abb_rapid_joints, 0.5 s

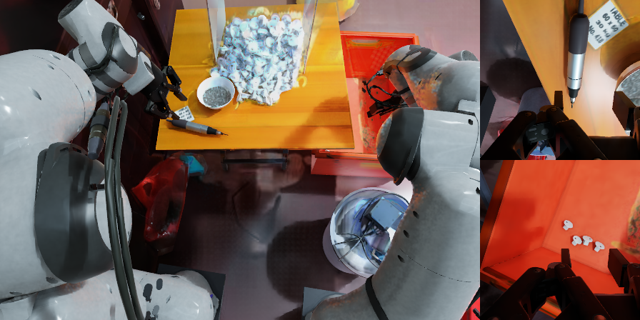R joints -7 47 -8 -95 41 136 113, 671 -320 377, 12 33 -93, 39 -88 -26, 46. L joints -2 -1 20 -130 -22 120 128, 482 287 608, -1 -36 -93, 99 -15 5, 57. Camera 65 1 1310, 37 12 -92, 15 -99 -7
T_ROB_R: MoveAbsJ [-6.9,47.2,-8.4,-94.6,41.0,136.5,113.0], vmax, fine, tool0;
T_ROB_R: g_MoveTo 45.5;
T_ROB_L: MoveAbsJ [-2.4,-0.9,20.3,-129.6,-22.5,119.6,128.3], vmax, fine, tool0;
T_ROB_L: g_MoveTo 56.8;

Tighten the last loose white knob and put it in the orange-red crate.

T_ROB_R: MoveAbsJ [-6.9,47.3,-8.4,-94.3,41.0,136.5,113.0], vmax, fine, tool0;
T_ROB_R: g_MoveTo 45.4;
T_ROB_L: MoveAbsJ [-2.4,-1.2,20.3,-129.9,-22.5,119.6,128.3], vmax, fine, tool0;
T_ROB_L: g_MoveTo 56.5;
